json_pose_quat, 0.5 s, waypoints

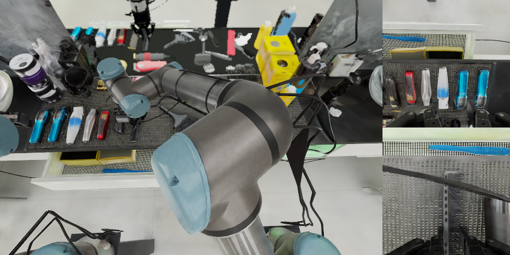R 504 213 15, 0 0 -100, 0 100 0, 26. L 372 490 237, 34 0 -94, 0 100 0, 46. Camera 62 -6 747, 48 -3 -87, -4 -100 1
{"right": {"position": [0.504, 0.213, 0.015], "rotation": [0.000, -0.001, -1.000, 0.001], "gripper": 0.026}, "left": {"position": [0.372, 0.490, 0.237], "rotation": [0.173, 0.000, 0.985, 0.001], "gripper": 0.046}}

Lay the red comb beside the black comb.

{"right": {"position": [0.504, 0.203, 0.075], "rotation": [0.000, -0.003, -1.000, 0.001], "gripper": 0.036}, "left": {"position": [0.372, 0.490, 0.238], "rotation": [0.175, 0.000, 0.985, 0.001]}}
